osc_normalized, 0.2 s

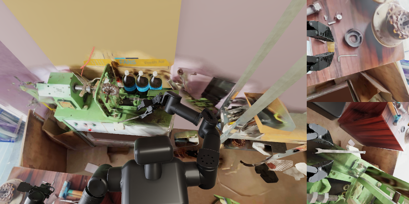R 490 86 215, -4 68 -73, 94 27 21, 38. L 26 733 95, 14 38 -91, 94 -34 0, 25. Camera -102 -10 1449, 48 -1 -87, -7 -100 -2

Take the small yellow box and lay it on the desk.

[0.003, 0.057, -0.107, -0.017, 0.068, -0.013, 0.19, 0.006, 0.033, -0.173, 0.000, 0.001, -0.001, 0.58]
